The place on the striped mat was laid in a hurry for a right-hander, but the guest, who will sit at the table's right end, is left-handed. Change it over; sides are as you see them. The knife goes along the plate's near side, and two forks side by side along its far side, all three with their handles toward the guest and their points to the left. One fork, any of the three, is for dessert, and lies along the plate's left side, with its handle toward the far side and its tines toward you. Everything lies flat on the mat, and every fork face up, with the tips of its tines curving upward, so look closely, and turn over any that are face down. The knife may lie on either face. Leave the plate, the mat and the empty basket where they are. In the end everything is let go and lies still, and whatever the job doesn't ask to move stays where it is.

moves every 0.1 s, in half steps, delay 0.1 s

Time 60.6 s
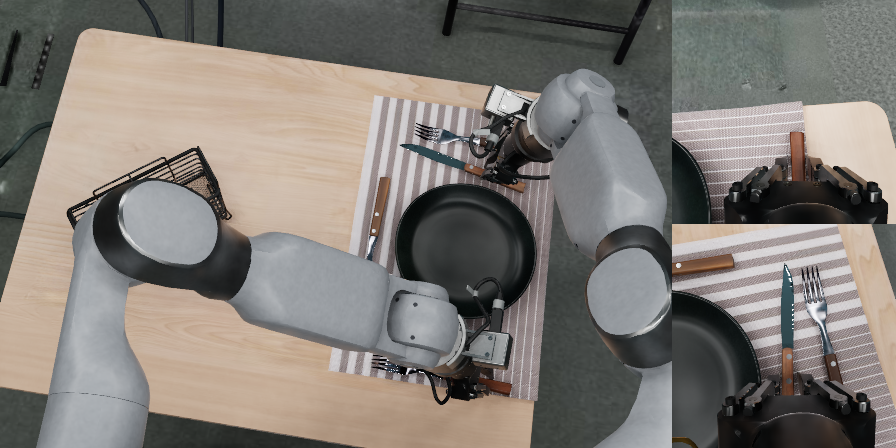C571 R557820383479597511536497593012e576703294 L555822299542590490477500403015e452700316

R498502500500500500489 L498500500500500500486
R500500500500500500489 L498500502500500500486
R498500500500500500489 L498498502500500498486
R498496500 L498492500
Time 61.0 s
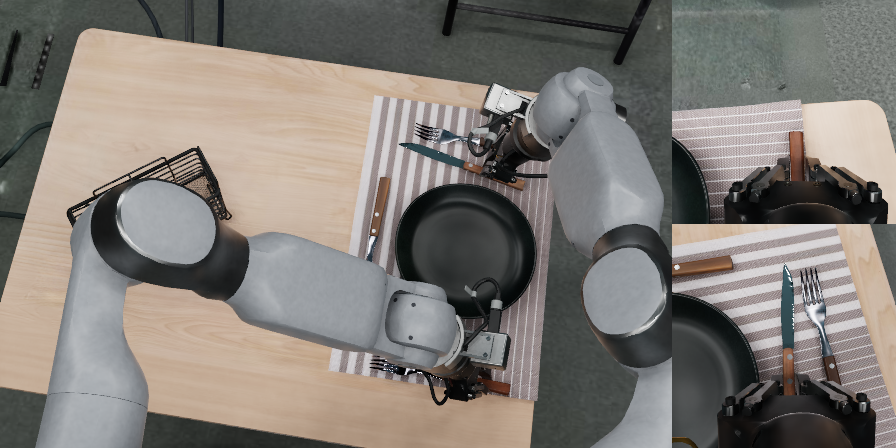C571 R557820383479597511536497593012e576703294 L555822299542590490477500403015e451700317

R500490500 L500488500
R500484500 L502484502
R500480502 L502480502
R500486502 L504484502
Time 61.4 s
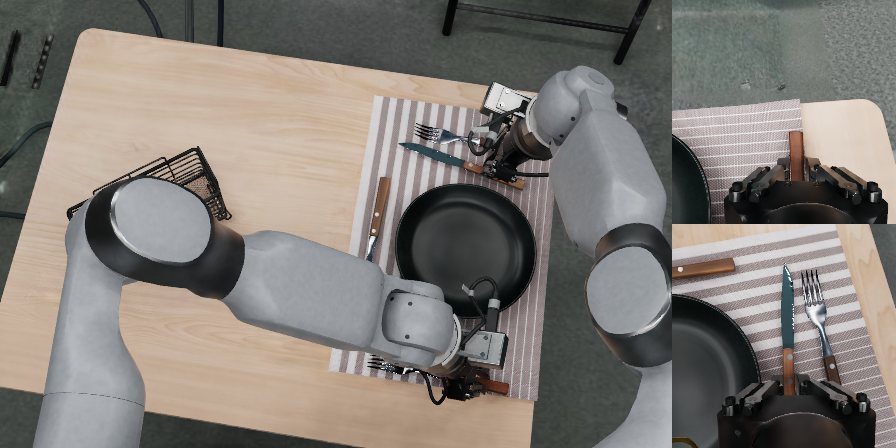C571 R557818383479597511536497593012e577702294 L554820299542590490476500403015e450699317

R500494500e508504498 L504492500
Re506506496 L504496502
L504496500
R496502496 L502496500
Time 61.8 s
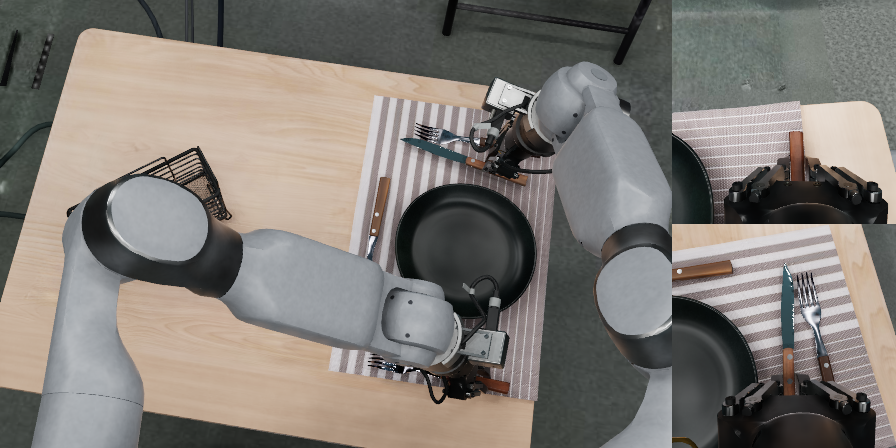C571 R557817384479597512536496593012e578701294 L555819299542590490476500403015e450698317

R498502498 L502496500
L502498502
hold
hold
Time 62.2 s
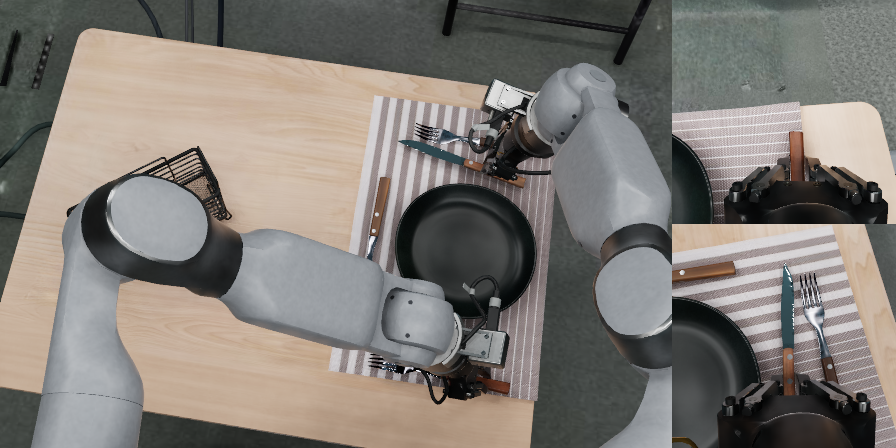C571 R557817383479597511536497593012e578701293 L555819299542590490476500403015e450698317

hold
R500490500 L502490500
R500482500 L502482500
R500472502 L500476500
R500468502 L498474500
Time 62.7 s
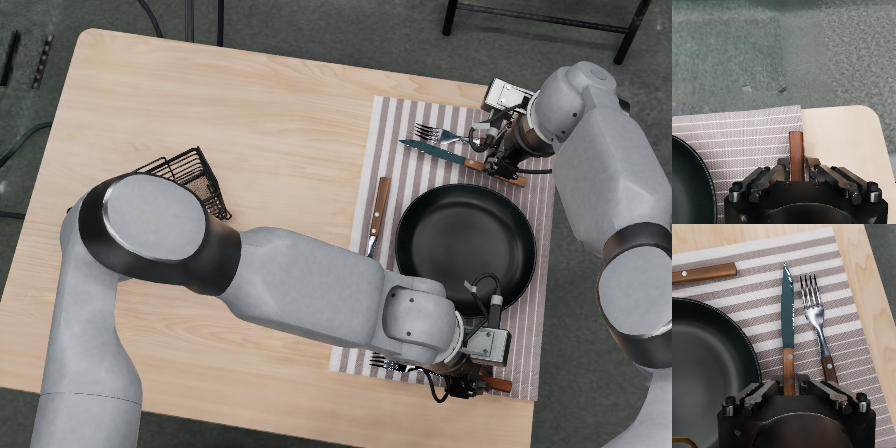C571 R557815383479597511536497593012e579699293 L555816299542590490477500403015e449696317

R498466498 L496470500
R498466494 L496470500
R497466484 L490468500496498500490
R495468476e539470480 L484466501492496498490
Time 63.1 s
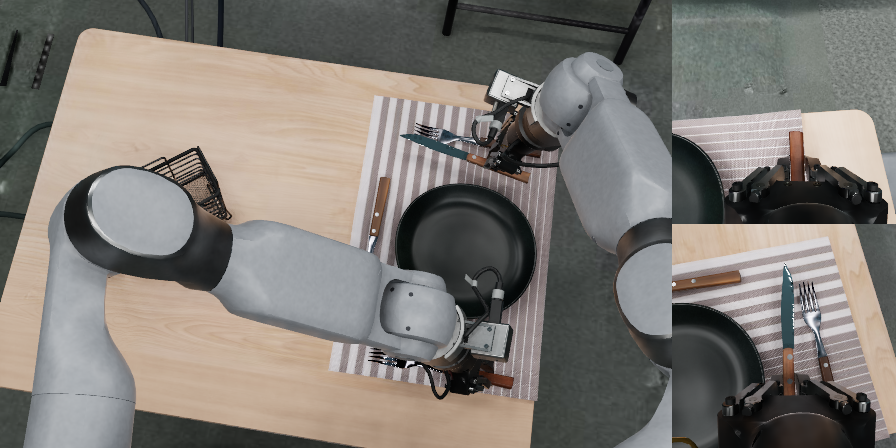C571 R557808381479597511537497593012e583694292 L554810299542590489477499403015e446692317

R490472464500498502490e545470476 L476464505486492495490
R484476457500496502490 L472464505480488493490e450478498
R486482447498494500490 L470468509476486491490e446482496
R483484441498494502490 L468472509474486491490
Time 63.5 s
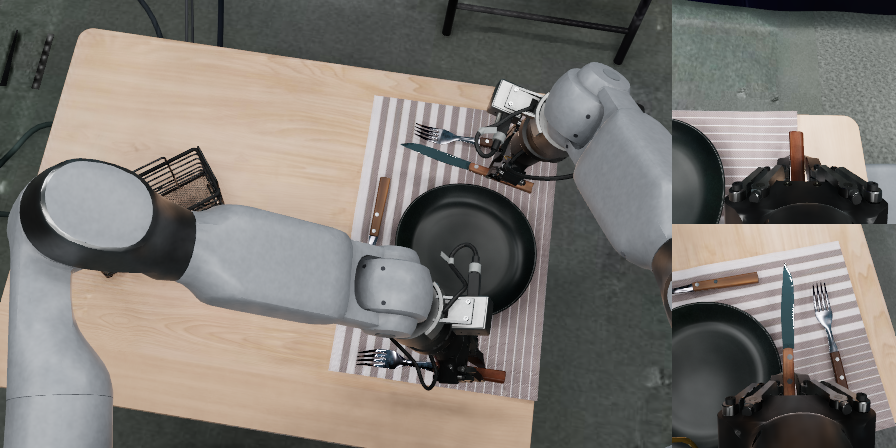C571 R556804373479597511535497594012e591687287 L550802300548585480484486402015e436689316

R487490433500494502490 L466478512474484491490
R487494427500494500490 L470480511474484491490
R488498450 L482490505484490495490
R486498451498494500490 L484492505486490495490
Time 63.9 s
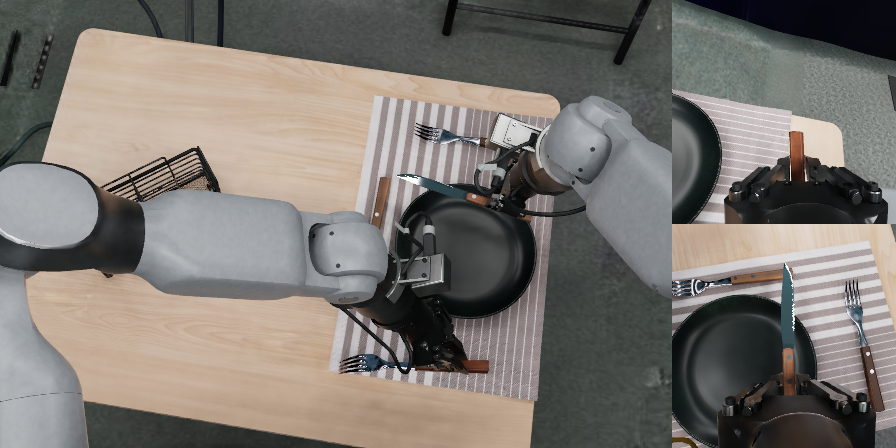C571 R553803360478597509532498595012e600681280 L543798302556578471493470405015e425689315

R491498440500494500490 L482486501480488493490e474496493
R492498446 L482492505484490495490e482492495
R487500443498494500490 L480494507484490497490
R487496437500492500490 L480488505478488493490
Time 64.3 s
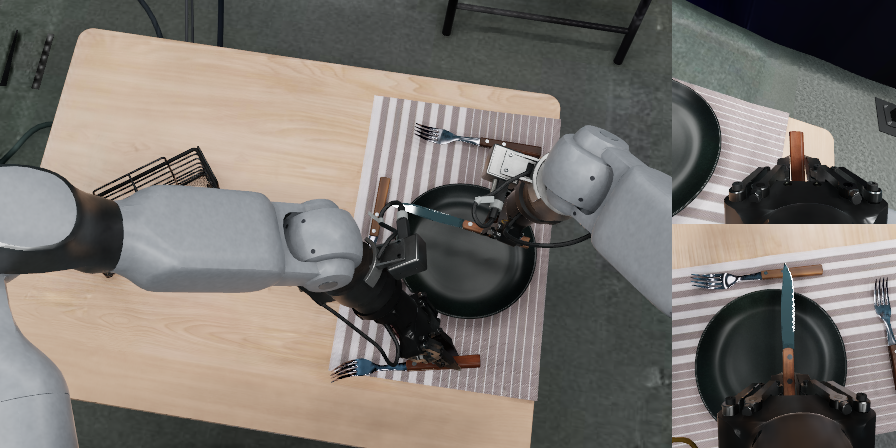C571 R552802351478597509529498596012e604679276 L541795302561572466498459409015e421690314

R492498446 L482494507484490495490
R490500444498494502490 L482494505484490495490
R489498436500494502490 L480488501478488493490
R492498446 L482494507484490495490
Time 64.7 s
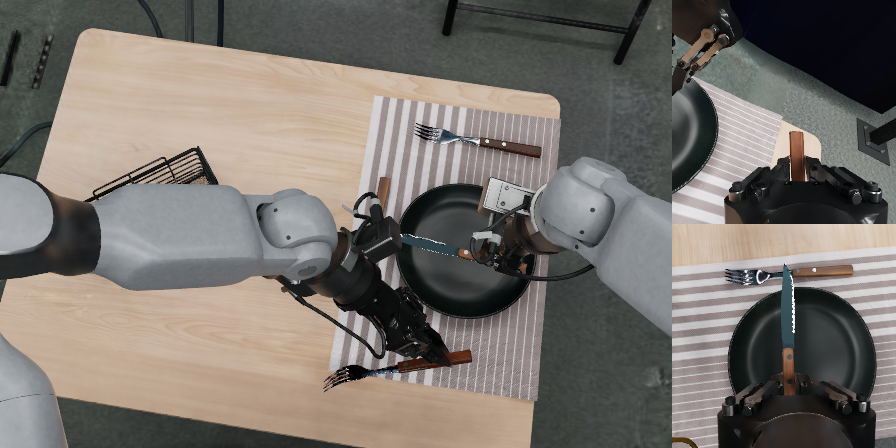C571 R551802339477597508525498597012e609677271 L537792303567564461503446416015e415692312

R488500445498494500490 L484494507484490495490
R487500437500494500490 L482490503478488493490
R492502446 L482496505482490495490
R490506444498496500490e507484484 L482496505482490495490
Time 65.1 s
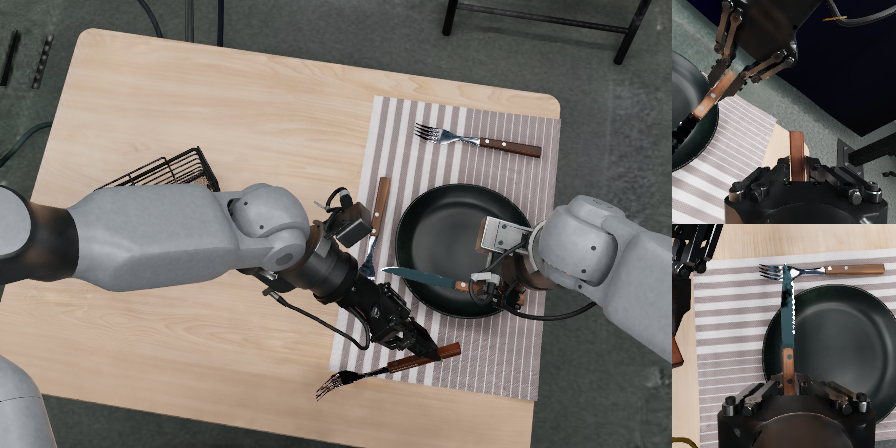C571 R549803327476597506523499597012e613676265 L534790304572556459506436423015e410695310

R489510438500494500490e507484484 L480490503478488493490
R490510446 L482496505484490495490
R492528454 L482496503484490495490
R492544460500498500490 L480490501478486493490
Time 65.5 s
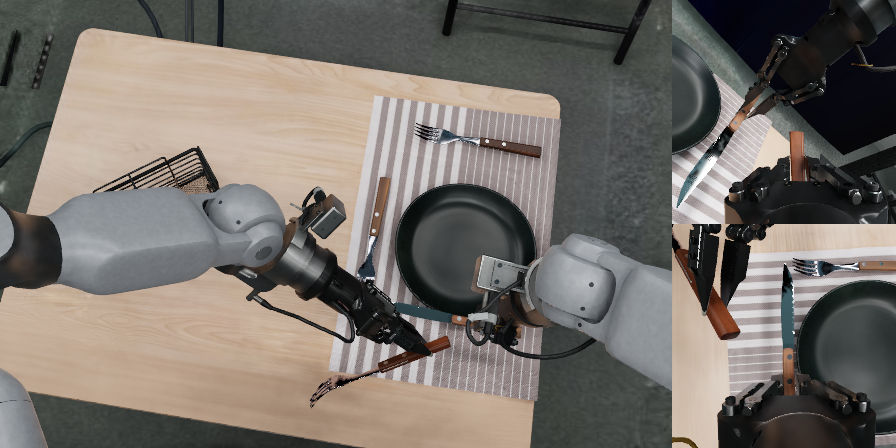C571 R547806319477597507520498598012e614675263 L531788304578546458507426433015e405698308

R494538460 L482496503484490495490
R495514480 L482494503482490495490
Re488482509 L480488503474486491490
Re486478511 L472490505472484491490
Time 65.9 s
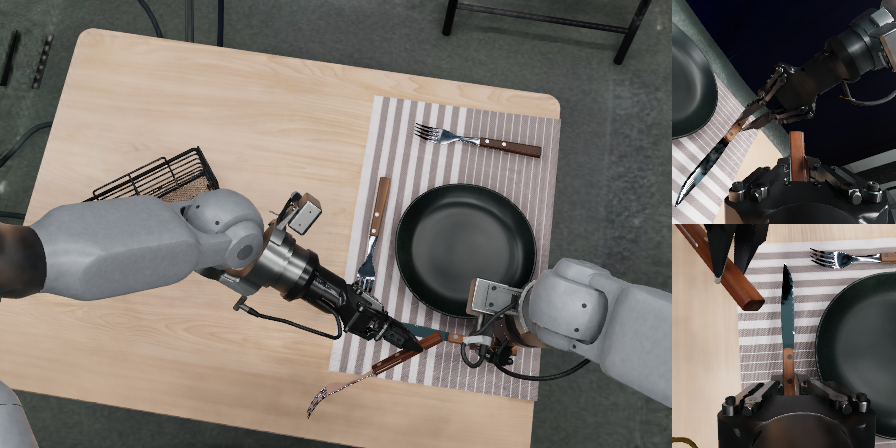C571 R547811314476597505520500598012e614677263 L528785306584535459509416446015e401701305

L470490503472486493490
L470488503472486491490
L470488505474484491490
L468488503472484491490
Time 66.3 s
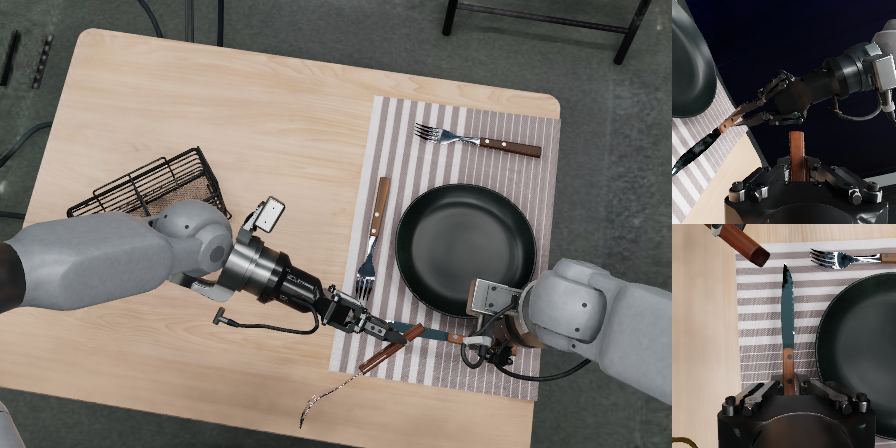C571 R547811314477597505519500598012e613674265 L522781307590522463508407465015e395704301

Re488482509 L468484503472484491490
Re486480511 L466486504472484491490e477502483
L466484502474486493490e481496485
L476494497484494497490
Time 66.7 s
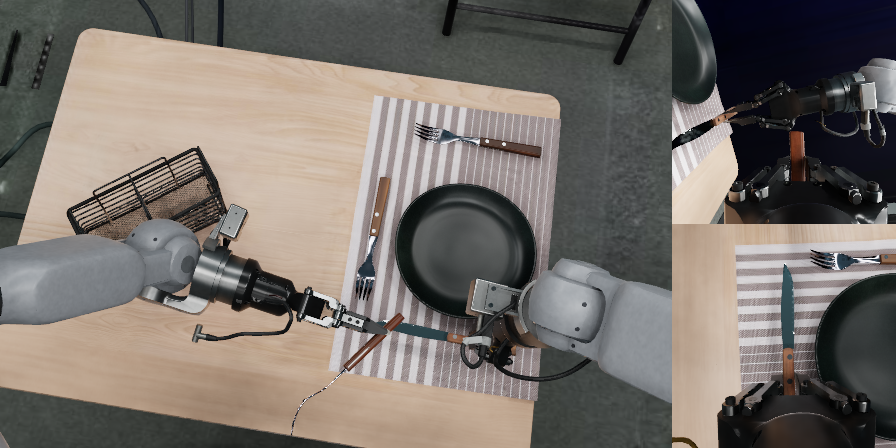C571 R547811314477597505519500598012e612673265 L516777309595509471504401485015e390706298

L482490499490496496490
L482490501490496496490
Re488484509 L482492501490494498490
Re486484511 L486496499492496498490
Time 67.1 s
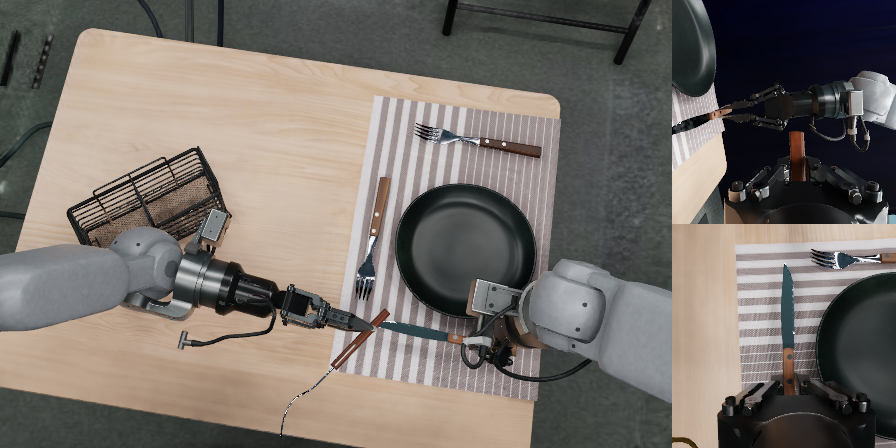C571 R547811314476597505520500598012e611672266 L512774310596505474502400491015e388705296

L488494497494498498490e502486504
L488496499494498498490e506484508
L490496498494498498490
L490494498494498498490
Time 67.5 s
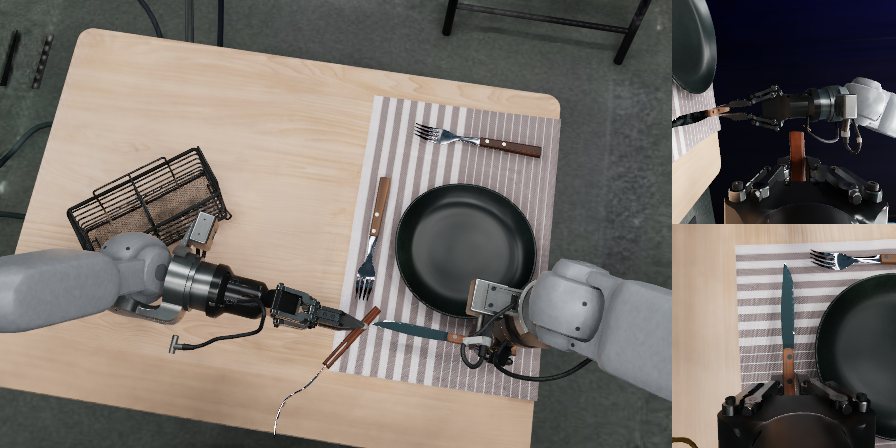C571 R547811314477597505519500598012e610671267 L510773310597502476501400495015e387703296

L494498498
hold
hold
hold
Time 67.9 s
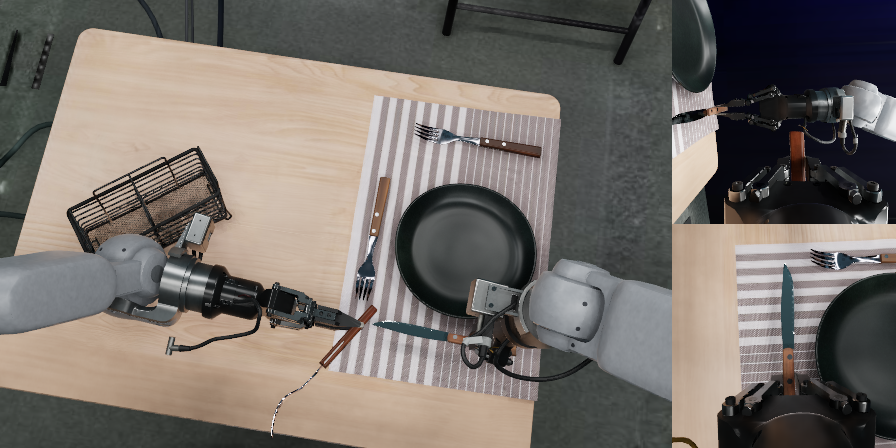C571 R547811314477597505519500598012e610671267 L509773310597501476501400497015e387703295

hold
R500506502
R498512502
R500514502
R500516502
R500516504
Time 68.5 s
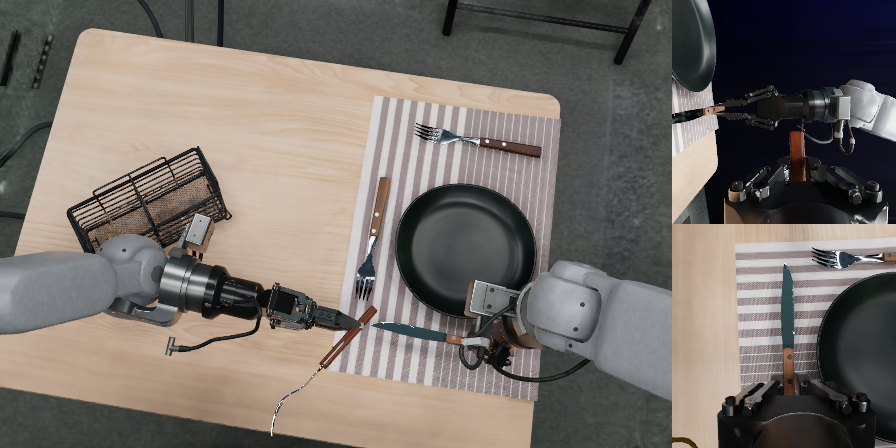C571 R547813314477597505519500598012e609672268 L509773310597501476501400497015e387703295

R498514502
R498514502
R500516502
R500514502
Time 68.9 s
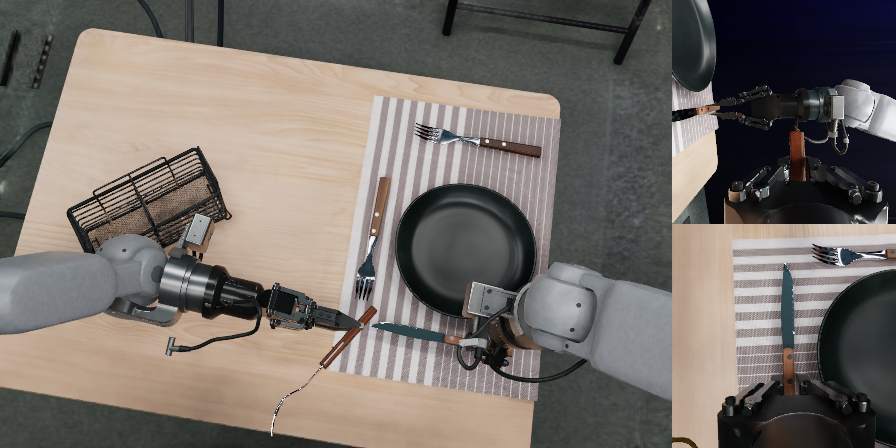C571 R546816314476597505519500598012e609674269 L509773310597501476501400497015e387703295

R500514502
R500516502
R500516502
R500514502
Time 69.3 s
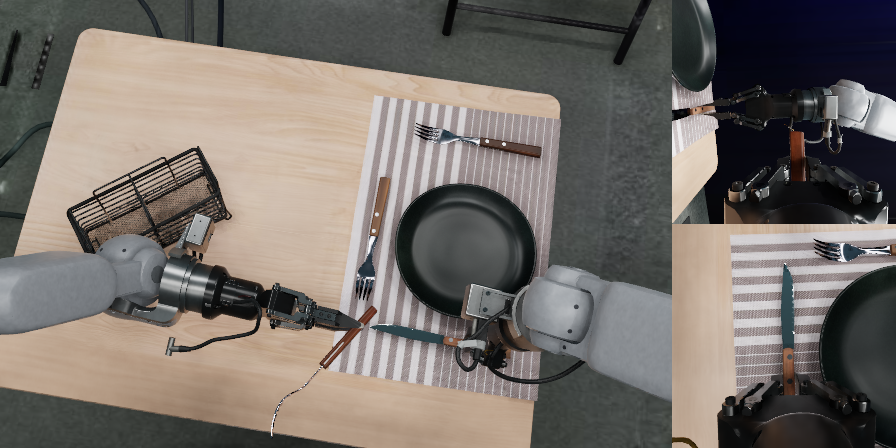C571 R546819314476597505519500598012e608676271 L509773310597501476501400497015e387703295

R500512502
R502508502
R502504502
hold
